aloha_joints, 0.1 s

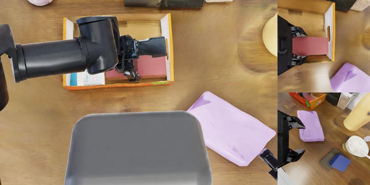R joints 83 -22 -35 -139 -99 29 -29, 90 -360 129, 40 7 -91, -69 -63 -35, 77. L joints -61 20 -97 -87 36 54 -24, 394 -3 47, 1 -27 -96, -100 -3 -1, 65. Camera 85 -6 1082, 21 -1 -98, -2 -100 0
[-1.066, 0.352, -1.696, -1.524, 0.636, 0.945, -0.427, 0.61, 1.447, -0.390, -0.615, -2.428, -1.729, 0.512, -0.503, 0.72]

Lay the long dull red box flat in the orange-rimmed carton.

[-1.044, 0.336, -1.709, -1.478, 0.623, 0.913, -0.430, 0.50, 1.447, -0.390, -0.615, -2.428, -1.729, 0.512, -0.503, 0.71]
